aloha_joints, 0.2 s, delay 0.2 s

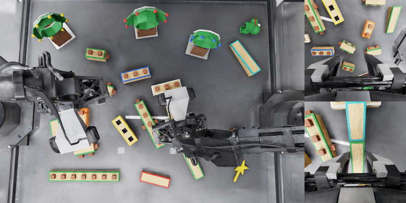R joints 9 14 23 -19 53 96, -5 -90 38, 22 5 -97, 25 -97 1, 31. L joints 8 -7 23 0 75 84, 43 159 164, -1 1 -100, -27 96 1, 51. Camera -7 -11 712, 9 -1 -100, 2 -100 1
[0.141, -0.127, 0.396, -0.008, 1.309, 1.459, 0.90, 0.151, 0.251, 0.408, -0.325, 0.920, 1.671, 0.55]

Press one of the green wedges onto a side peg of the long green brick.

[0.041, -0.058, 0.362, -0.006, 1.281, 1.219, 0.92, 0.151, 0.245, 0.408, -0.326, 0.920, 1.670, 0.91]
